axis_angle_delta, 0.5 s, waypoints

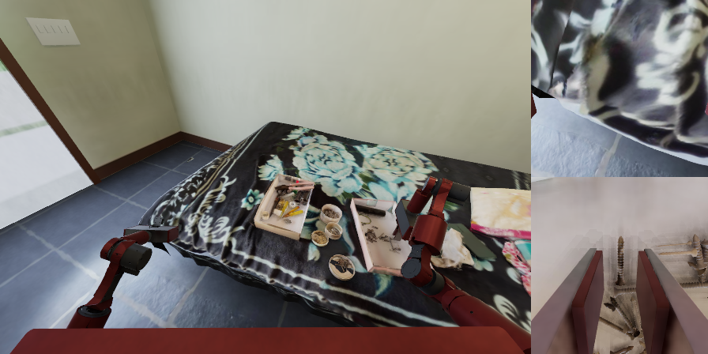R 559 -581 32, -3 -4 -100, -93 35 2, 17. L 576 421 71, 74 1 -67, -2 -100 -3, 92. Base. Camera 88 2 720, 79 0 -61, 0 -100 0

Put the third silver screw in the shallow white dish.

right position: -0.1 -0.3 -1.6; rotation: -0.30 -0.79 -0.53 0.4; gripper: 0.0
left rotation: -0.15 0.68 0.71 0.1
base: 0.0 0.0 0.0
